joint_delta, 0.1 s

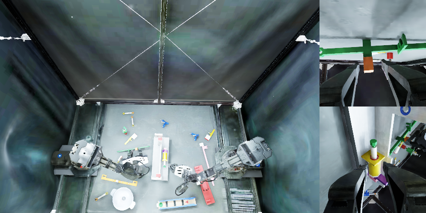R joints 24 2 45 -80 37 8, -37 -75 86, 34 67 -66, -2 71 70, 21. L joints -18 20 28 46 73 33, 61 147 49, 75 8 -66, -17 98 -8, 32. Camera -219 19 1244, 45 -2 -89, 1 -100 2

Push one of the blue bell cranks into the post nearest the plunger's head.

L501498498504502503501
